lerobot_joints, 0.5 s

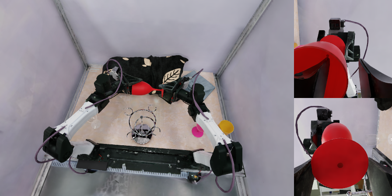R joints 15 70 50 15 -45 85, 303 -80 333, 50 87 -5, -3 -5 -100, 78. L joints -23 71 58 11 30 -90, 314 43 373, 60 -80 -3, 2 -2 100, 44. Camera -179 -30 1000, 54 3 -84, 8 -100 1
{"right_j1.pos": 15.2, "right_j2.pos": 70.1, "right_j3.pos": 49.9, "right_j4.pos": 14.9, "right_j5.pos": -45.1, "right_j6.pos": 84.5, "right_grip.pos": 88, "left_j1.pos": -23.4, "left_j2.pos": 70.8, "left_j3.pos": 57.8, "left_j4.pos": 11.2, "left_j5.pos": 30.2, "left_j6.pos": -89.5, "left_grip.pos": 49}

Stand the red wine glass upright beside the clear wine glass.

{"right_j1.pos": 15.0, "right_j2.pos": 70.1, "right_j3.pos": 49.8, "right_j4.pos": 15.5, "right_j5.pos": -43.3, "right_j6.pos": 84.5, "right_grip.pos": 70, "left_j1.pos": -23.4, "left_j2.pos": 70.8, "left_j3.pos": 57.8, "left_j4.pos": 11.1, "left_j5.pos": 30.2, "left_j6.pos": -89.5, "left_grip.pos": 49}
